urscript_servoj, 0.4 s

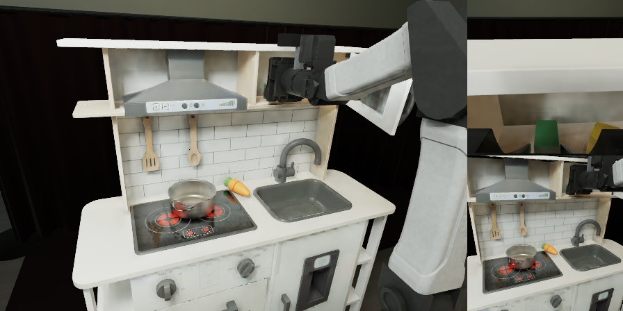R joints -6 94 69 22 -4 0, 526 -43 280, 100 -4 -6, -4 -100 -1, 37. Camera -146 322 424, 86 -34 -39, -35 -94 4
servoj([-0.1051, 1.6476, 1.2117, 0.3773, -0.0691, 0.0054])
rq_move(129)

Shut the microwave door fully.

servoj([-0.1114, 1.4912, 1.0749, 0.3680, -0.0714, -0.0025])
rq_move(128)
